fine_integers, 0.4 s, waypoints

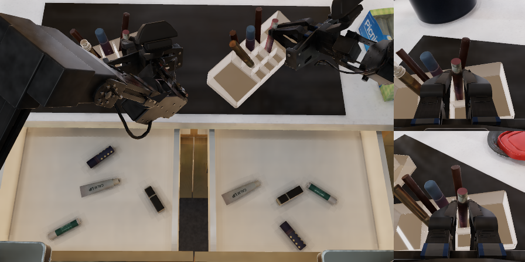R 524 -175 80, 60 71 -38, 71 -69 -17, 14. L 486 125 83, 83 44 -35, 39 -90 -22, 14. Camera -13 -8 810, 39 -1 -92, 1 -100 2
52401,-17546,7952,-20945,-7499,-12952,1398,48559,12452,8331,-22726,-2939,-14880,1428

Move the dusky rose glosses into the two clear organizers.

52350,-17370,7941,-20914,-7676,-13011,0,48560,12475,8343,-22729,-3019,-14912,0
